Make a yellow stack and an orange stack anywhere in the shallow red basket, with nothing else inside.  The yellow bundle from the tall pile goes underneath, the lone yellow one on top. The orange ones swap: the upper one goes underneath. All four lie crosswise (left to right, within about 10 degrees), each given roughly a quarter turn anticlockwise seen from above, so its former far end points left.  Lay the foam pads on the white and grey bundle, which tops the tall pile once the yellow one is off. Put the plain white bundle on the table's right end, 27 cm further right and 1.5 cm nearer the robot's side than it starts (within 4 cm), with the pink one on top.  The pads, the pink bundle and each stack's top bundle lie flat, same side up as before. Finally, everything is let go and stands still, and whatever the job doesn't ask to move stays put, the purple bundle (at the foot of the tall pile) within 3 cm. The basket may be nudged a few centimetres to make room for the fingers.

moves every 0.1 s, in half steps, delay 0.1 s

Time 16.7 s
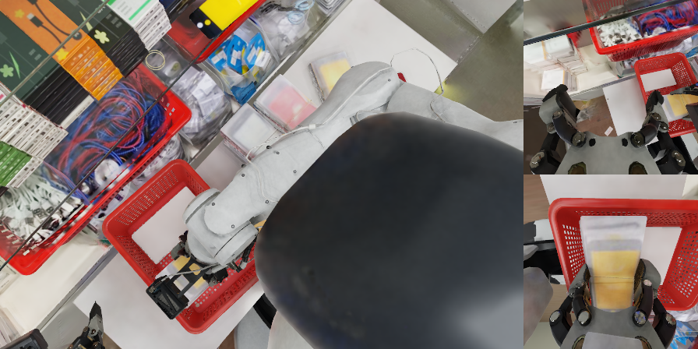C579 R468757253475594475430500571080e545699317 L416720230458556571585498552121e510710153

R506578500
R505564497
R503544497
R504532498
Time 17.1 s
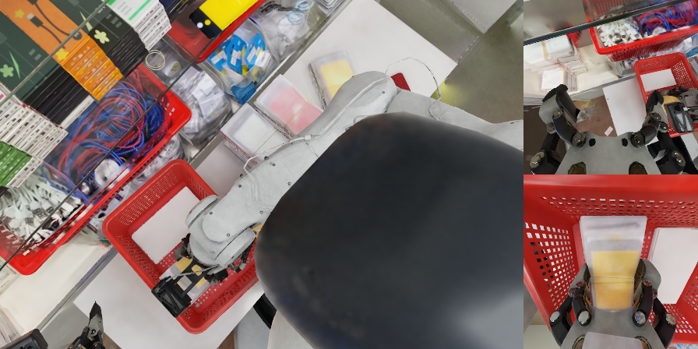C579 R468771253475594475429500571080e546702314 L416720230458556571585498552121e510710153

R495516488
R487508478
R483504474500498500490
R481504473
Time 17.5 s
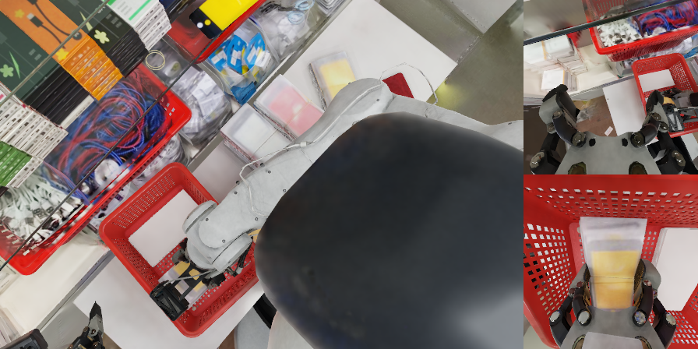C579 R465774250475594475429500571080e543703311 L416720230458556571585498552121e510710153

R483504474501496498490
R484504475
R492504488500498500514
R500504497500500500514
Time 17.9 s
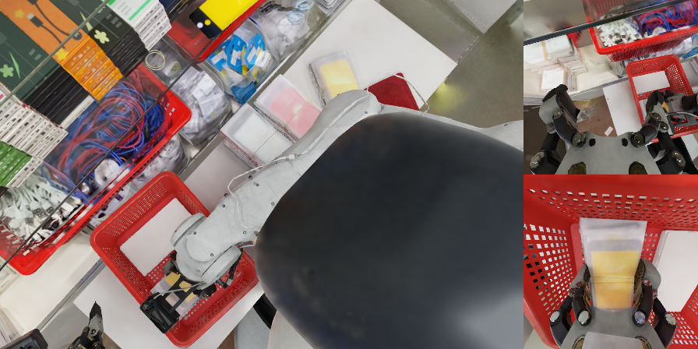C579 R462774246476594475428500570081e540702307 L416720230458556571585498552121e510710153

R503504500500500500512
R503504500
R503504500
R502504501
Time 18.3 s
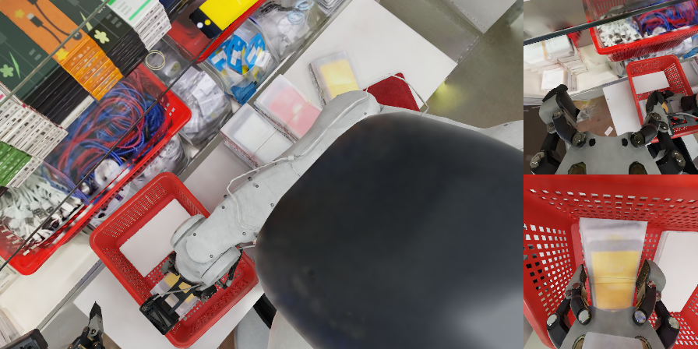C579 R462774245476594475428500570092e539702307 L416720230458556571585498552121e510710153

R502502501
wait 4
R500480500
R500460500
R481442518
R468438539500502500500
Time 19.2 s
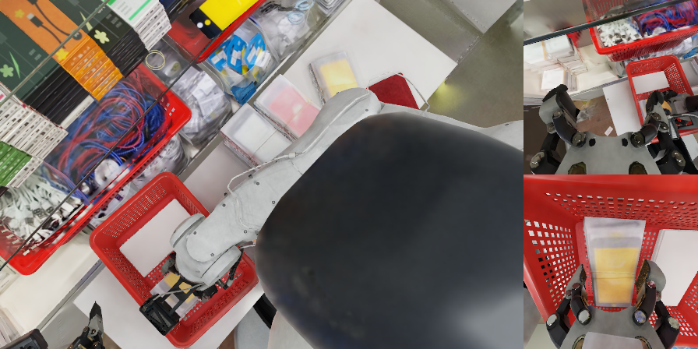C579 R462770246477594475428500569092e539701308 L416720230458556571585498552121e510710153

R447458566500504500500
R436478579500504500500
R440492580500506500500
R446494567502506501500
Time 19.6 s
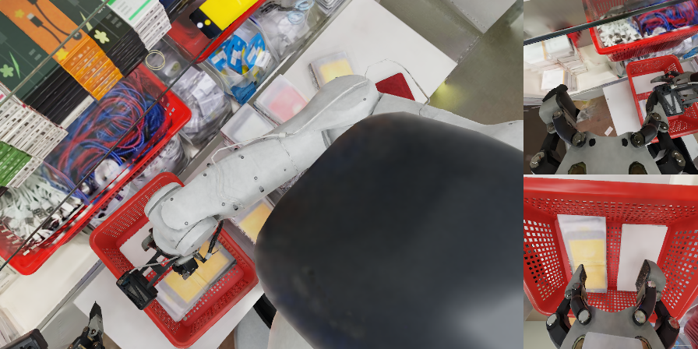C579 R453763259477594475429501570092e536696311 L416720230458556571585498552121e510710153

R462498549
R470496535
R483496517
R492496506
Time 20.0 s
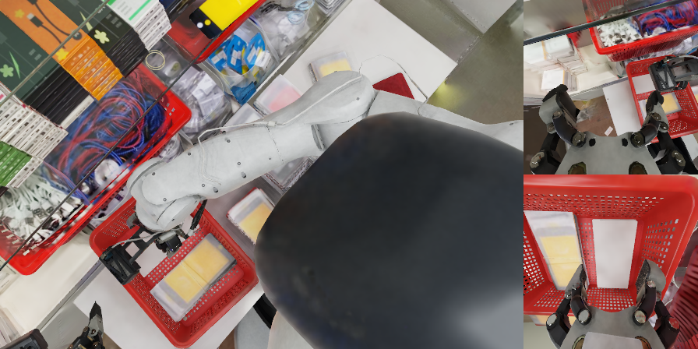C579 R446763268476594477430500572092e533693311 L416720230458556571585498552121e510710153

R497496497
R497496497
hold
hold
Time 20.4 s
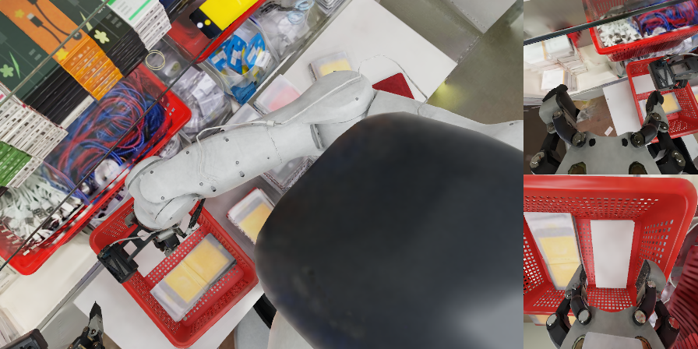C579 R445763268476594476430500572092e532692312 L416720230458556571585498552121e510710153

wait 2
Re492476515
Re482450527
R501502511e476438530
R501502511e476432524
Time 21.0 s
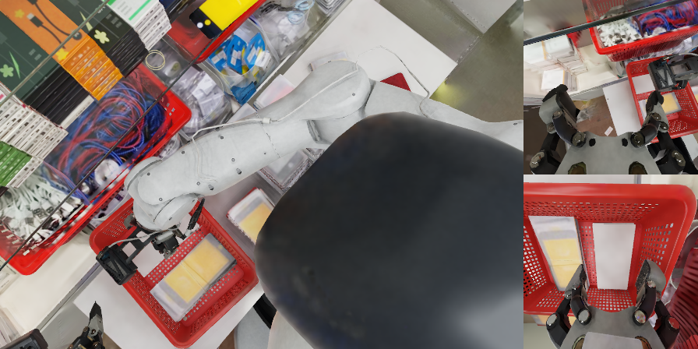C579 R445762267476594475430501572092e530687314 L416720230458556571585498552121e510710153

R499500510e472424520
R496498510e467414513
R500502516e465410506
R498502520e466408499
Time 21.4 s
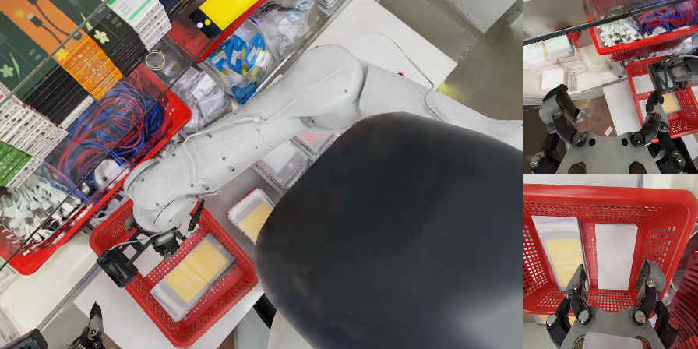C579 R445762266476594474429501570092e525675316 L416720230458556571585498552121e510710153

R500502521e465408488
R497502521502506501500
R497502524503506500500
R499502513498506499500
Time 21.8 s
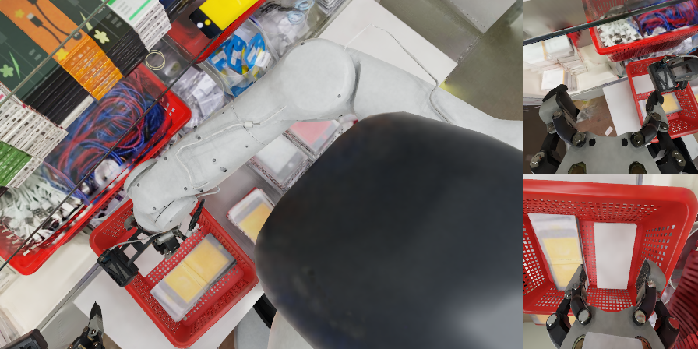C579 R445762267476594476429501571092e521666315 L416720230458556571585498552121e510710153

R498500509
R499502507
R500502506
hold
